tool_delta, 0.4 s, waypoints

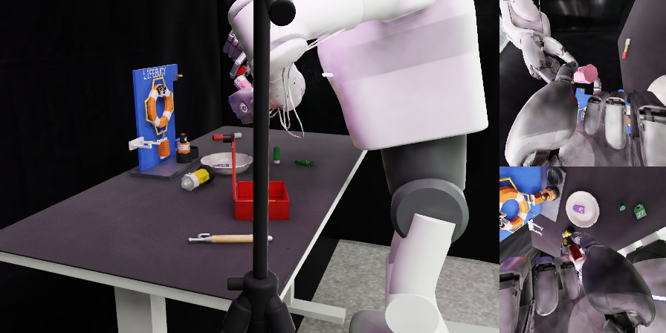R -39 131 1336, -41 91 -4, 55 28 79, 16, tips -47 -83 193, -45 -107 193, -28 -78 95, -8 -81 90, 11 -88 80. L -1 169 1300, 15 -4 99, -65 75 13, 48, tips -54 71 192, -52 129 193, -28 84 91, -7 86 85, 10 93 75. Camera 391, 0 28 96, 100 0 0

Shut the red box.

R500500500500500500484t500500500 L500500500500499500462t504508498i503492499m500500500
